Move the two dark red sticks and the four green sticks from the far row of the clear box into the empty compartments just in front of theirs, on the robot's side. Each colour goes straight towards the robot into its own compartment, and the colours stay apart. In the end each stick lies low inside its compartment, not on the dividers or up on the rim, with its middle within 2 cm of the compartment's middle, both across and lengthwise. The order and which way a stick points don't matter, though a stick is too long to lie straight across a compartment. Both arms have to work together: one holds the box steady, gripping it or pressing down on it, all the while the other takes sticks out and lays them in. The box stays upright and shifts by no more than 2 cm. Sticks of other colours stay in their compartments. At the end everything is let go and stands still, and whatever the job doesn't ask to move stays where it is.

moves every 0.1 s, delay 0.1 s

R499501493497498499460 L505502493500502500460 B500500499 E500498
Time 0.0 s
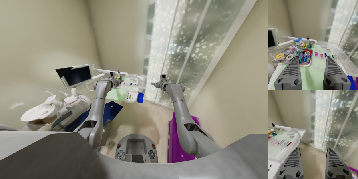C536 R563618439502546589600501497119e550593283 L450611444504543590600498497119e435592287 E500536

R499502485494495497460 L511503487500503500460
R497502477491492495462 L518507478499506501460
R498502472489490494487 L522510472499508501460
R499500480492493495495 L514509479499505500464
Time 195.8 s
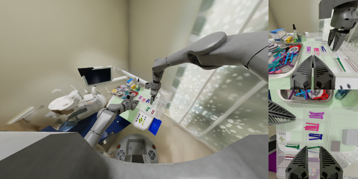C536 R547639389501600500552500585054e578518326 L511637390551547572581500442002e428594254 E500536

R499477500
R498486500e506494499
R498493500e504500499
R499499498
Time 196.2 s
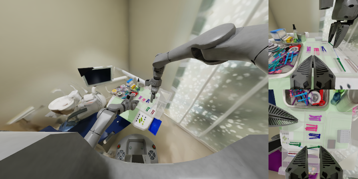C536 R547633390501600500552499585054e579514326 L511637390551547572581500442002e428594254 E500536

R498501497
R497500497
R498500498
hold
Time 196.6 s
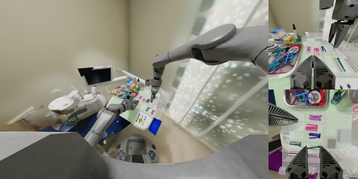C536 R547633389501600500553500585054e579514326 L511637390551547572581500442002e428594254 E500536

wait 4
R494498492500502501500
R489497484500504501500
R484496475500506500500
R482496473500507500500
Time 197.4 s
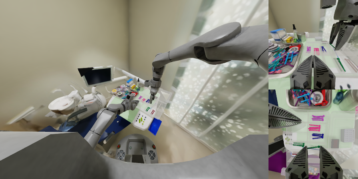C536 R544633384500600500556500583054e581513326 L511637390551547572581500442002e428594254 E500536

R488497479500505500500
R488499479500505499500
R482500474500507500500
R488502480500504500500
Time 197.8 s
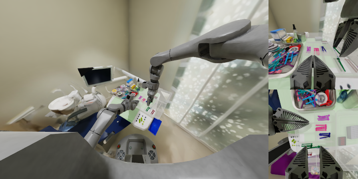C536 R537632375500600500564500577054e583513325 L511637390551547572581500442002e428594254 E500536

R495507487499502500500e499493500
R493510488499502500500e496494501
R493510496
R497515499
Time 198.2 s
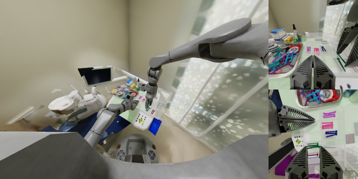C536 R534635369500600499567500575054e583512325 L511637390551547572581500442002e428594254 E500536

R500516499
R502514500
R502510500
R502507500
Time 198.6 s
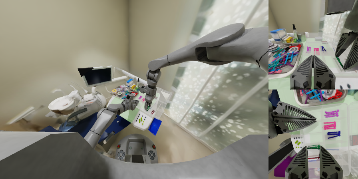C536 R533639369500600499567501575054e582515325 L511637390551547572581500442002e428594254 E500536

R502504501501501499514
R502503502501501499507
R501502499
R501502499
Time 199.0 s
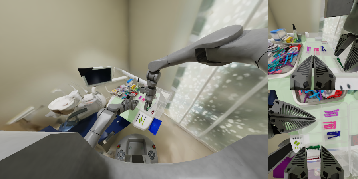C536 R533640369501600500567499574062e582515325 L511637390551547572581500442002e428594254 E500536

R501501499
R501501499
hold
R500494499
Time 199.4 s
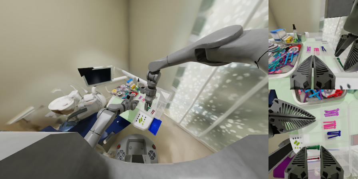C536 R533641369501600500567499574061e582515325 L511637390551547572581500442002e428594254 E500536

R500488500
R500481501
R500478501
R499477502e500480499
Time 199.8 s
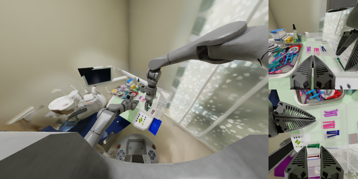C536 R533637368501600500567500574061e582513325 L511637390551547572581500442002e428594254 E500536

R499478503e500480499
R499486503
R500494502
R501498500
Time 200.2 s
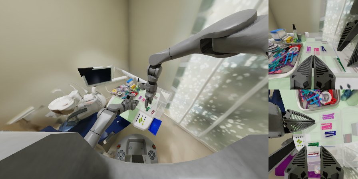C536 R533631369500600500567500574061e582508325 L511637390551547572581500442002e428594254 E500536

R501498501
R501498501
R501498501
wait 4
R504497498500499500500 L500500500500500500524
R507494496500498500500 L500500500500500500524
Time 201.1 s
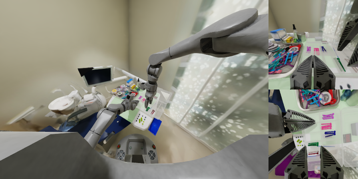C536 R533630369500600500567500574061e583507325 L511637390551547572581500442007e428594254 E500536

R512491494500496500500 L497492497500500501514
R515488493500495500500 L495484493
R516487493500496500500 L491481487
R514488494500497500500e512483493 L490483484
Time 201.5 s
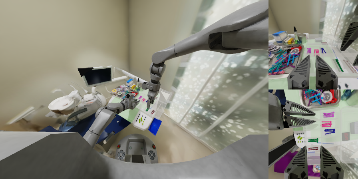C536 R537626366500600500563500578061e587503323 L509632389551547572581501442025e427593253 E500536

R511491495500497500500e509484494 L491486485
R504492500502497501500 L493490487
R503495500 L494493488
R503497501 L495496489
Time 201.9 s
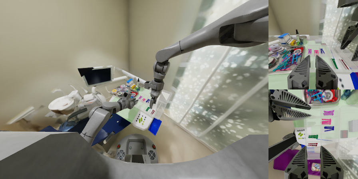C536 R541623363500600499560501580061e591499321 L506625384551547572582501442025e425593249 E500536

R503498502501499500500 L496497491
R502498501 L497498493
R502498500e498492499 L497498494
R502499500e497492499 L497499494
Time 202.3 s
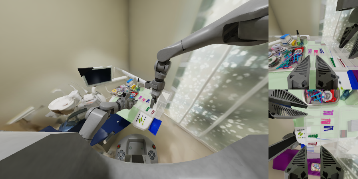C536 R543622363500600500560500580061e592498320 L504623381551547572581501442025e423592246 E500536

R498497501500498500500 L497499493
R498498499 L497499493
L499500496
L500501497
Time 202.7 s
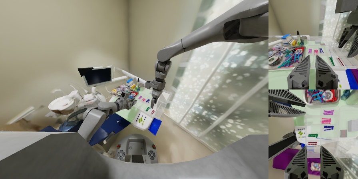C536 R543622363500600499559500581061e591496320 L503622380551547572582501442025e422592245 E500536

L500502498
L500502498
L500502499
L501502499
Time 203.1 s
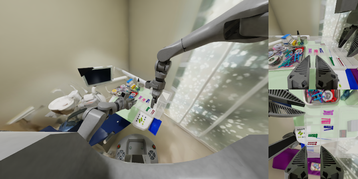C536 R543622363500600500559500581061e591496320 L503622379551547572581501442025e422592245 E500536

hold
hold
hold
hold
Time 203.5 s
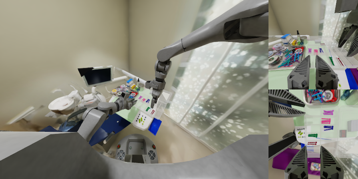C536 R543622363500600500559500581061e591496320 L503622379551548572581501442025e422592244 E500536

hold
hold
hold
hold
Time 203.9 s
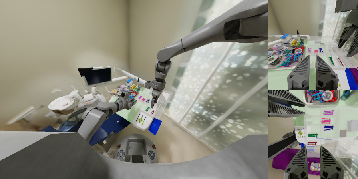C536 R543622363500600500559500581061e591496320 L503622379551548572581501442025e422592244 E500536

done
